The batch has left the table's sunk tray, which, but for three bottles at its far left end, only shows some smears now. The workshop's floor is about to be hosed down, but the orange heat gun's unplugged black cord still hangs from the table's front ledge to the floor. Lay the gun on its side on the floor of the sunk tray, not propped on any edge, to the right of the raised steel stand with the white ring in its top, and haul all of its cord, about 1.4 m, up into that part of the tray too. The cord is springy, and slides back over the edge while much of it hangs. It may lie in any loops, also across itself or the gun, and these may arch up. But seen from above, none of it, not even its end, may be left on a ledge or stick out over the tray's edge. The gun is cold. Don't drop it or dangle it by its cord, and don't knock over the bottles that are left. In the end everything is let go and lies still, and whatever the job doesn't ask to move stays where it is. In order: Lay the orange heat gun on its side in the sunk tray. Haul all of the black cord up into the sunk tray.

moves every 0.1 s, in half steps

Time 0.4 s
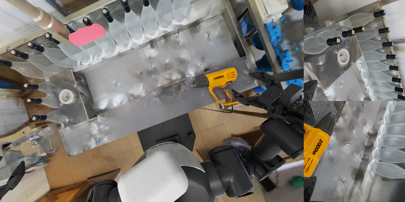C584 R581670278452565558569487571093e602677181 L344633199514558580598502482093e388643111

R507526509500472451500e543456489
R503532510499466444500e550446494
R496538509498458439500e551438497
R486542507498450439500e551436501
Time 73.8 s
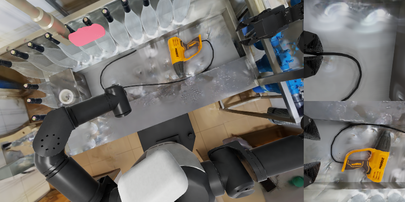C584 R579664325470595514461475589041e616615234 L418722274463590523476467591005e409605223

L493514497e491520501
L493514495e487522499
L497514492
L498510495
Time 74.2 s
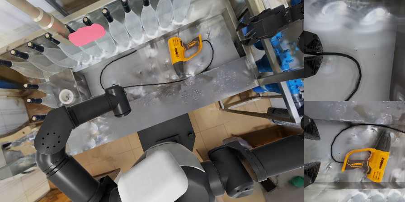C584 R579664325470595514461475589041e616615234 L417724274462590523476467591005e408608223

L497508497
L494508498
L493510497497498501496
L493510495
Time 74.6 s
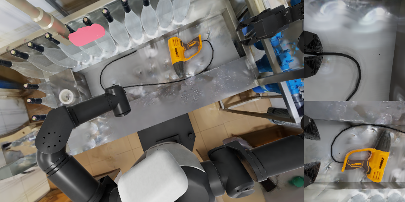C584 R579664325470595514461475589041e616615234 L416725274462590522476468591005e408609223

L497510497
L495510496
L495510496
L495510496
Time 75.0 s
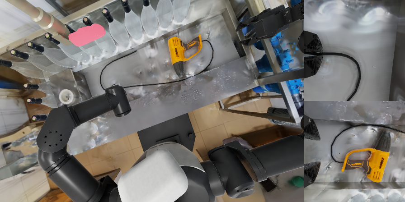C584 R579664325470595514461475589041e616615234 L416727274462590522476468592005e408610223

L494510498498500499496
L494508498
L495506496e492514499
L497504497e492514499
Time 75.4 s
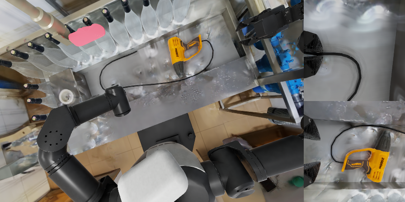C584 R579664325470595514461475589041e616615234 L415727274462590522477468592005e408610223

L500504494
L502504494
L500504496
L500502496
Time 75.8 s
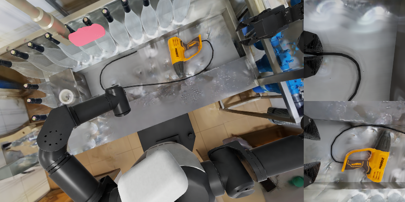C584 R579664325470595514461475589041e616615234 L415728273462590521476468592005e407611223

hold
hold
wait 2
L500500500498500499538
L500500500498500499538
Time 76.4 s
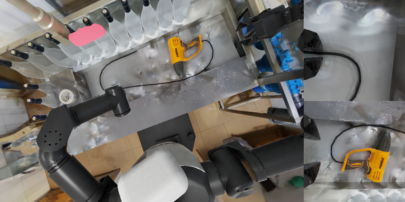C584 R579664325470595514461475589041e616615234 L415728273462591520476470592019e407611223

L499500504502500501532
L499498504502500501514
hold
hold
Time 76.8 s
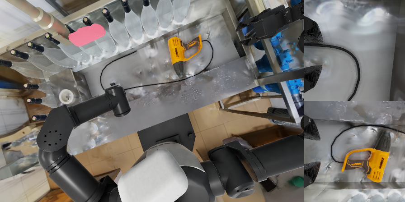C584 R579664325470595514461475589041e616615234 L415728273462590521476469592042e407611223

hold
hold
L516462493
L532422485
L540398490501502496500
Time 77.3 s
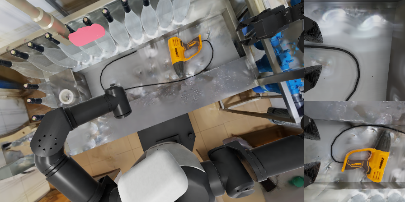C584 R579664325470595514461475589041e616615234 L418719271462590520475470592042e407605221

L533396492503502493500
L523394492504502489500e489408457
L519392495505502487500e489404446
L512388498506502490500
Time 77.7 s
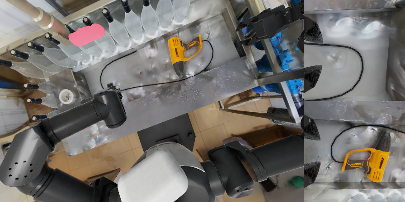C584 R579664325470595514461475589041e616615234 L423698269470593522474470592042e405590214

L515392495507502488500
L512434498506502491500
L504476501
hold
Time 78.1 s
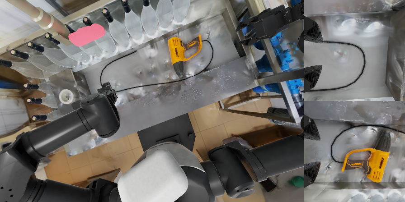C584 R579664325470595514461475589041e616615234 L425687269474593525473469591042e402582207

hold
hold
hold
hold
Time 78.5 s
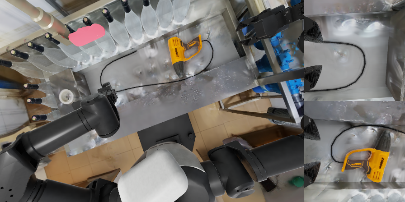C584 R579664325470595514461475589041e616615234 L425687269474593525473469591042e402582207

hold
hold
hold
hold
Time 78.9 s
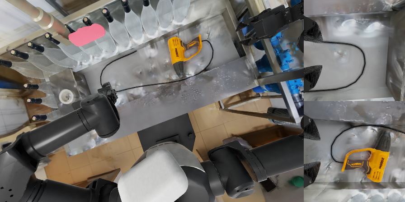C584 R579664325470595514461475589041e616615234 L425687268474593524473469591042e402582207

hold
hold
hold
hold
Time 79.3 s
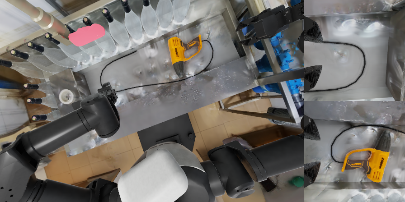C584 R579664325470595514461475589041e616615234 L425687268474593524473469591042e402582207

done
